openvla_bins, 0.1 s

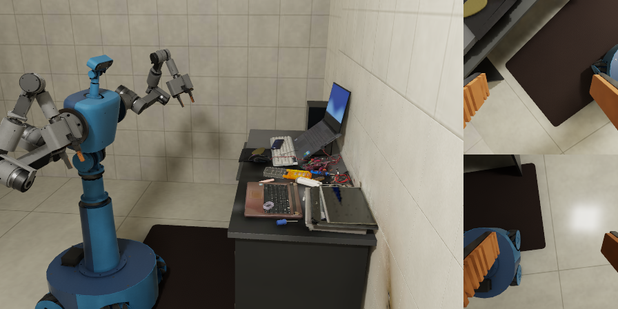R -547 25 1430, 36 90 23, -23 33 -92, 68. L -251 -295 2319, 38 90 20, -71 42 -56, 68. Base. Head 0 32. Camera 834, 0 -94 -34

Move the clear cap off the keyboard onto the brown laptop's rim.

128 128 128 128 128 128 255 128 128 128 128 128 128 255 132 127 127 128 128
